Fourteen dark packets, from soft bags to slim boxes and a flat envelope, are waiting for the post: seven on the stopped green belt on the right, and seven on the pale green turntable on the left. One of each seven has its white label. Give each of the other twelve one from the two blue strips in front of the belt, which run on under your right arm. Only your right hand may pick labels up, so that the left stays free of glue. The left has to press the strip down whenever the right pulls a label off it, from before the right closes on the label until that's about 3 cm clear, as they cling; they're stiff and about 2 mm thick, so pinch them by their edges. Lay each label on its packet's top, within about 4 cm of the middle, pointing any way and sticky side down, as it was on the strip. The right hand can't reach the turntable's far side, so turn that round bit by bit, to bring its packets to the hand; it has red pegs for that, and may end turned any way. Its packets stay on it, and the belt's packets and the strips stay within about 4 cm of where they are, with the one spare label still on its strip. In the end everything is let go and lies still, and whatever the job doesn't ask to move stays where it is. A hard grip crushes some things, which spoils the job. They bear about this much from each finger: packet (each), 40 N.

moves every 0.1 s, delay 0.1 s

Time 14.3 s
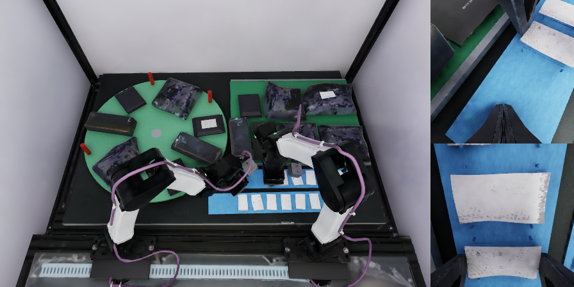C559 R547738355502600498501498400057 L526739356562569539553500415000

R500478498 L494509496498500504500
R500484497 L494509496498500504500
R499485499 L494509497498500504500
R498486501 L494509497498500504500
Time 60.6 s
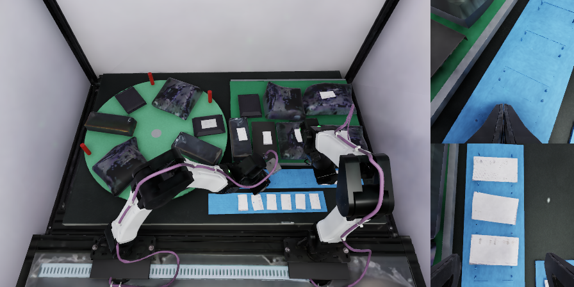C559 R597728354551586496503493400067 L545739356564569534546500411000

R504512508505502494500 L494511497498501504500
R503509507505501495500 L494511496498501504500
R503507506504501495500 L494510496498500504500
R503505505504501495500 L494510496498500504500
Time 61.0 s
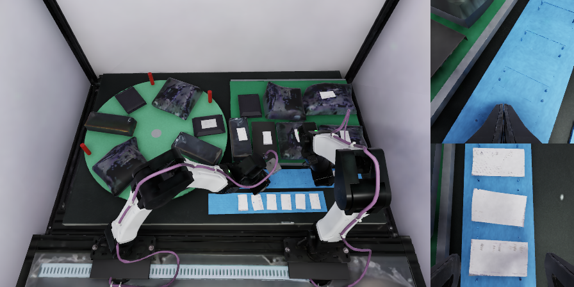C559 R597733354552586497502495400067 L545739356564569534546500411000

R502505504503501495500 L494510497498500504500
R502504504503501495500 L494511497498500504500
R503504503503501495500 L494510497498501504500
R503501503503500495500 L494511496498501504500
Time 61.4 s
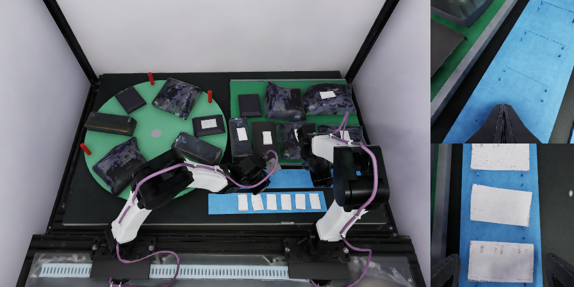C559 R597737355552586497502496400067 L545739356564569534546500411000

R502498503503500495500 L494510496498501504500
R502496503503500495500 L494510497498500504500
R503495502502500495500 L494511496498500504500
R503495502502500495500 L494511496498500504500
